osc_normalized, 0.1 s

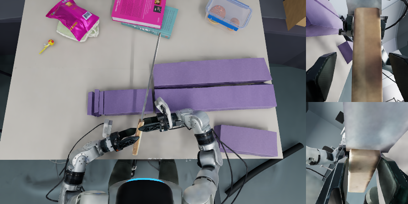R 235 20 147, -21 98 -2, 54 9 -84, 31. L 205 36 126, 35 -93 13, -52 -8 85, 61. Camera 151 7 854, 24 -4 -97, 2 -100 4

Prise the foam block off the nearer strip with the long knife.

[0.000, 0.000, 0.000, 0.000, 0.000, 0.000, 1.00, 0.000, 0.002, -0.002, 0.000, 0.000, 0.000, -0.49]
